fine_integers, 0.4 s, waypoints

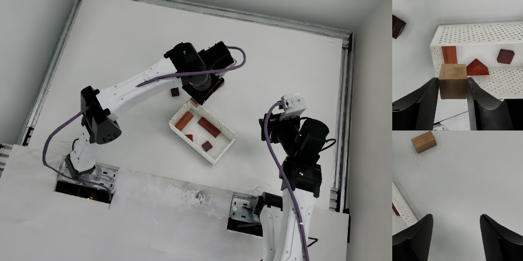R 266 -253 205, 79 39 -48, 44 -90 -1, 52. L 302 -25 181, 25 -13 -96, -52 -86 -1, 28. Camera -31 -84 998, 26 5 -96, 21 -98 0
26620,-25314,20486,-24508,-5548,-14517,5185,30170,-2479,18078,29382,-8219,4239,2846

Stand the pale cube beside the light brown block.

26623,-25300,20505,-24496,-5557,-14509,5182,37570,-3410,10268,28601,-9571,4386,1290
